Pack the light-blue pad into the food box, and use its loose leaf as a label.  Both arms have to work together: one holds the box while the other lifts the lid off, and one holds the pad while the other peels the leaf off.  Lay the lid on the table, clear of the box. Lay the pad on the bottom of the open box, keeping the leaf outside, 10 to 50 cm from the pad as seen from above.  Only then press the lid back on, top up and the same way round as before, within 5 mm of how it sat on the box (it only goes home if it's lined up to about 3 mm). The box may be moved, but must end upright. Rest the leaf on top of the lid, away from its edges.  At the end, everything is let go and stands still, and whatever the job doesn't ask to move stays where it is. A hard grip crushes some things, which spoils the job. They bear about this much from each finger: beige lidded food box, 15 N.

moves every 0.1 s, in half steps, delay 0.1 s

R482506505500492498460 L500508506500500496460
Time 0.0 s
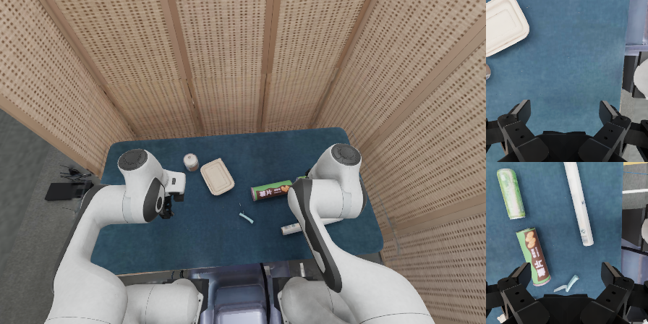C562 R555700317498600503497503400085e556619196 L431703314502600499502499400085e430619196

R465510512498482498460 L499514512501498490460
R438520520498470496460 L498526522501498484460
R418528528496460494469 L500536532504496476460
R428528529496466496479 L504538530502498478460
R424530533494462496488 L506544532502498476460
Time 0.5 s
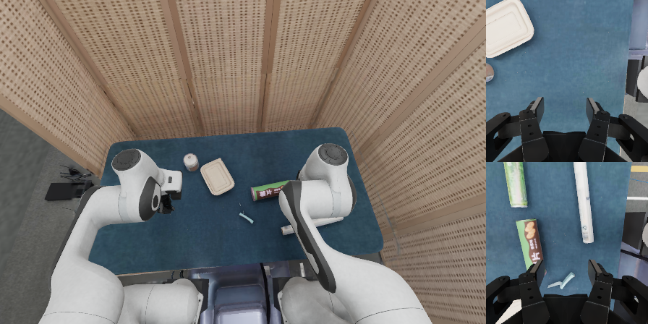C562 R548701318501600503510502401050e557618198 L430705316507600501505501400048e429618198

R421530537494458496500 L508548535502498474460
R438522534496466498500 L508540529502500478465
R429524535496462496500 L508542531502500476475
R423528539494456496500 L510544535502500472484
R413530540494450494500 L509548539504498470493
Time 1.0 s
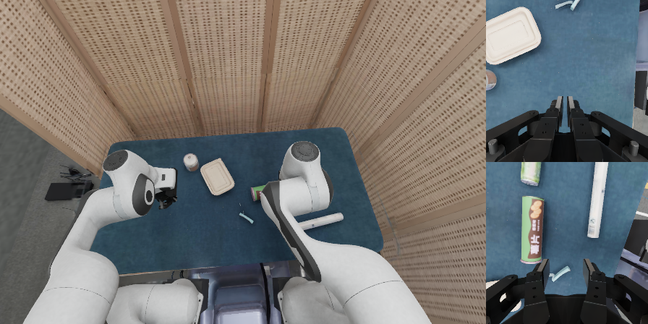C562 R536705321503600501532500405042e558615206 L430710321520598503507501400004e427615204

R407534544494448494500 L507552543502498468500
R407534544495446492500 L505554544502498468500
R409534546495446492500 L505554546502498468500
R413534546495444490500 L503550548504498470499
R415534546495444490500 L502548552504498470499
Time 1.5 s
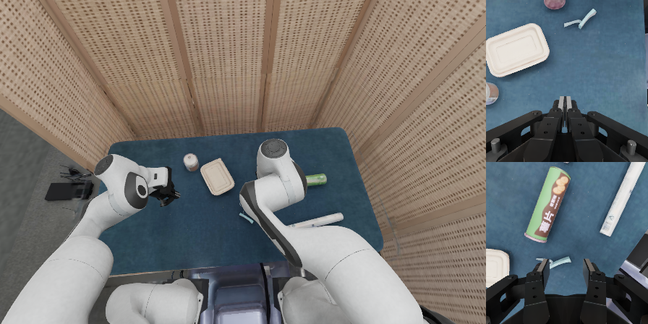C562 R519710325507600500560496420042e556611218 L430718326538592505510502400001e423612214

R415534546495444490500 L500546554504498472499
R415534546495444490500 L500548554504496472499
R413534546495444490500 L498550556504496472499
R413534546495446492500 L496550556504498472499
R411536546495446492500 L494552554504498474499
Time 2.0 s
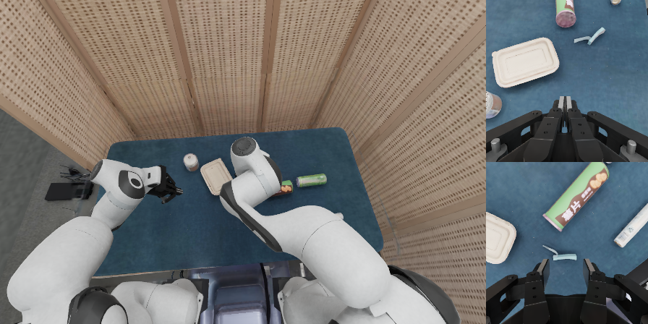C562 R504714330512599500583490445042e552610231 L431725333555583510513503401001e421611228

R410536548497444492500 L496552554502498474499
R408536548497444490500 L499550550502500472499
R408536548497444490500 L498548552502500470499
R404536547495444492500 L498550552502500470499
R404536547495444492500 L496550554502500470499
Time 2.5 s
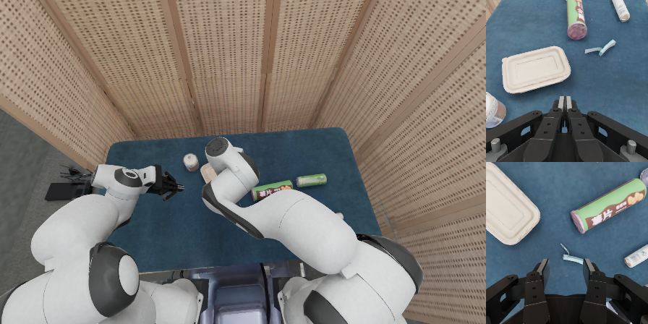C562 R489719335516599503596485476042e545611244 L430732340568572514517503402001e422611245

R402536547495446492500 L496552554504500470499
R402538547497446492500 L494554554504500470499
R400538547495446492500 L492556552504498470499
R398538547495446492500 L492558552504498470499
R423530539497460492500 L495546542504500478499
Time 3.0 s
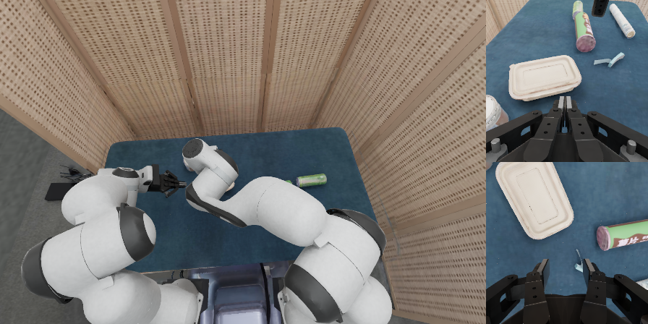C562 R473725341519598507598481509042e538615257 L430739347579559517520501402001e424616264

R425532539497462492500 L501550542504500478499
R423532539497460490500 L509554545506500478499
R436526534497466492500 L511546541505500480499
R438544532495468492500 L516550535505500484499
R446560532495470492500 L520550529505500486499
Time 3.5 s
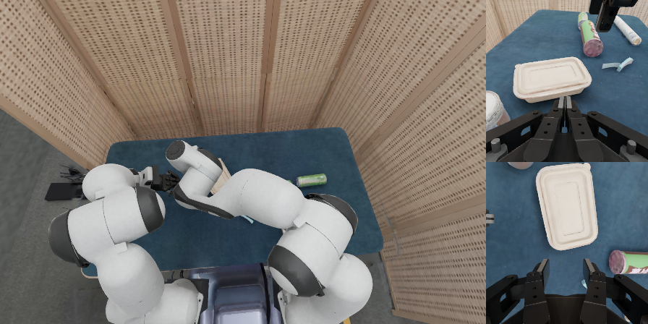C562 R460730345519598510592478532042e531621266 L431747352585550518521499402001e424624279

R450570533497472492500 L524548528505500488499
R462558527496480494500 L518534523505500490499
R474556524498486496500 L517530519505500492499
R484550523500492498500 L515524519505500492499
R488546521502494498500 L515520517505500492499
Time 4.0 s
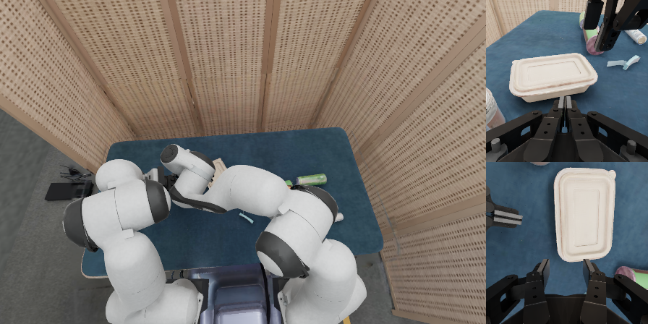C562 R455740348522597510587476543042e526627274 L434755354586547518521499402001e425629286

R491542519 L513518517504500494499
R493538520 L511518515504500494499
R493532520 L509516515504500494499
R493528520 L509514515504500494499
R493528518 L509514515504498494499
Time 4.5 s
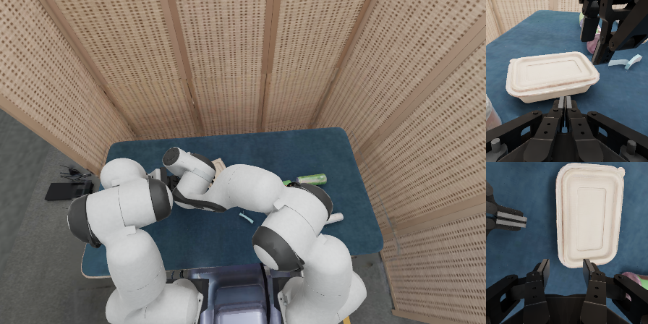C562 R455746349522597509586476545042e524630277 L436757355587546518521498402001e425631288

R491528517 L509514515504498494499
R491528515 L507514515504498496499
R491522515 L505512512
R491516513 L503510514
R491512513 L503508514
